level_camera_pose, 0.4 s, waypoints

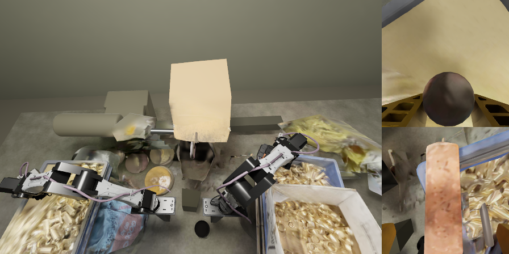R 395 810 351, 18 93 33, 88 0 -48, 92. L -698 877 229, -37 89 28, 61 1 79, 36. Camera 1120, -1 84 55, 100 1 0
R599703338518593533588500452092 L326719307463589528561501579036

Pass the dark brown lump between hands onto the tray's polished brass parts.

R601720344517593532588501452093 L327733307466590528561499579022
